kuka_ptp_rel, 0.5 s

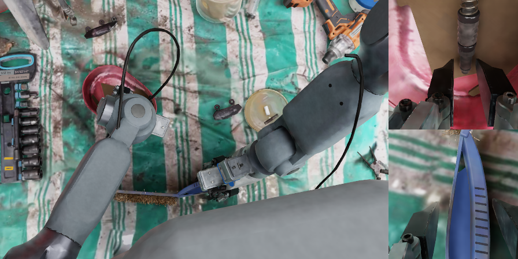R joints 1 72 -120 89 52 2 9, 177 0 15, -9 52 -85, 99 16 0, 46. L joints 56 -72 10 -79 91 14 62, 427 172 19, 39 20 -90, -82 53 -24, 18. Camera 107 33 1186, 18 -4 -98, -19 -98 0

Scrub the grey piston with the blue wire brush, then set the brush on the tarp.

R: PTP_REL {A1 4.02, A2 -1.80, A3 -0.02, A4 6.02, A5 0.35, A6 -2.09, A7 0.69}
R: GRIP(52.9)
L: PTP_REL {A1 1.00, A2 1.64, A3 0.05, A4 -6.49, A5 0.50, A6 0.14, A7 4.86}
L: GRIP(22.6)
